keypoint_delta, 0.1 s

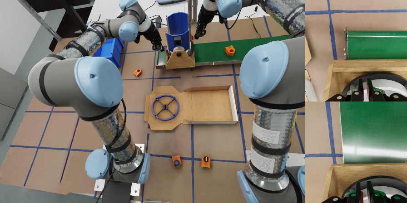R 105 683 707, -31 95 2, -7 0 -100, 13. L -97 683 654, 30 95 -2, 7 0 100, 9. Camera 859, -20 89 42, 98 22 0

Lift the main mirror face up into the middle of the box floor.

R499505480504500514498500492 L501507520503500512496500482
